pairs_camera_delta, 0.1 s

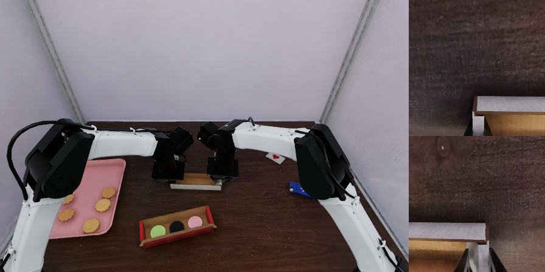R 53 158 809, -7 68 73, 100 10 1, 20. L -116 158 822, 1 55 83, 100 4 -4, 8. Camera 665, 0 -77 -64

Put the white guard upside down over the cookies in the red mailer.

R: position x=+13 y=+6 z=-2 rotation rx=-1.4 ry=+1.8 rz=-1.1 grip=-20 | L: position x=+6 y=+1 z=-1 rotation rx=-0.5 ry=+1.5 rz=-1.0 grip=-8
